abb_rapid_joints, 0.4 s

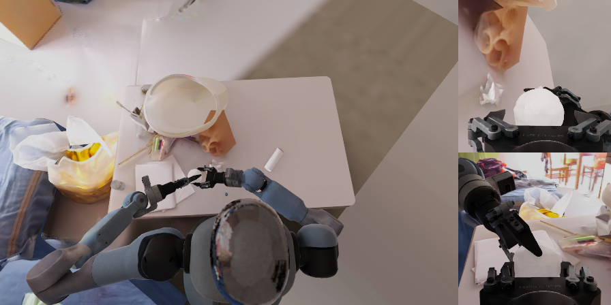R joints -48 65 -21 113 14 -29 -28, 307 195 135, 15 90 -41, 98 -17 -1, 61. L joints 105 -18 -29 -112 -105 19 33, 310 169 138, 45 -85 -28, -14 -37 92, 103. Camera 43 33 1218, 33 -1 -94, -1 -100 0
T_ROB_R: MoveAbsJ [-47.9,64.6,-20.9,112.5,13.7,-29.5,-28.0], vmax, fine, tool0;
T_ROB_R: g_MoveTo 60.6;
T_ROB_L: MoveAbsJ [104.9,-17.6,-29.2,-111.6,-105.1,18.8,33.5], vmax, fine, tool0;
T_ROB_L: g_MoveTo 102.6;

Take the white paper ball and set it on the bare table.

T_ROB_R: MoveAbsJ [-48.4,63.2,-20.6,113.6,13.8,-29.6,-28.1], vmax, fine, tool0;
T_ROB_R: g_MoveTo 19.1;
T_ROB_L: MoveAbsJ [112.0,-16.5,-35.1,-111.4,-105.4,17.9,35.9], vmax, fine, tool0;
T_ROB_L: g_MoveTo 103.1;
